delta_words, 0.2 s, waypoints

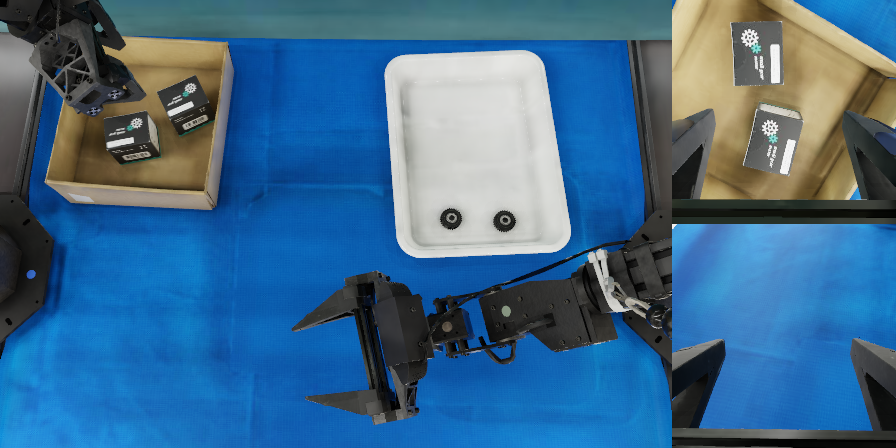R -32 682 57, -92 35 -17, -19 -1 98, 70. L -244 613 378, 39 91 16, 43 -3 -90, 69. Camera 801, -1 95 30, 100 1 0

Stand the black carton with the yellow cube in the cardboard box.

R tipaway 0 close 1 L right 1 up 8 away 5 tipaway 1 ccw 1 tipright 1 open 1
